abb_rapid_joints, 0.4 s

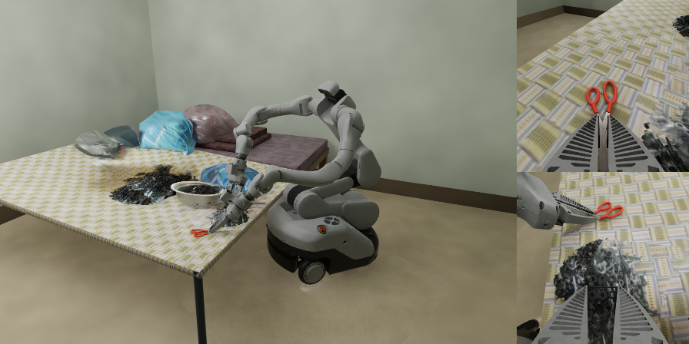R joints 29 -29 -91 -86 106 -52 -28, 597 35 66, 34 30 -89, 65 -76 -1, 47. L joints 20 29 25 -82 -38 54 1, 735 202 21, 68 -20 -70, -28 -96 0, 14. Camera 1015 1628 841, -32 -88 -34, -94 34 0
T_ROB_R: MoveAbsJ [28.8,-29.0,-91.2,-85.8,105.9,-51.8,-27.9], vmax, fine, tool0;
T_ROB_R: g_MoveTo 47.3;
T_ROB_L: MoveAbsJ [19.9,29.0,25.1,-81.8,-37.7,53.9,1.5], vmax, fine, tool0;
T_ROB_L: g_MoveTo 13.5;

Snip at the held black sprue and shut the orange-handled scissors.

T_ROB_R: MoveAbsJ [28.6,-28.8,-91.6,-85.4,105.5,-51.7,-27.9], vmax, fine, tool0;
T_ROB_R: g_MoveTo 63.6;
T_ROB_L: MoveAbsJ [20.1,28.8,25.1,-81.8,-37.5,53.5,1.6], vmax, fine, tool0;
T_ROB_L: g_MoveTo 35.5;
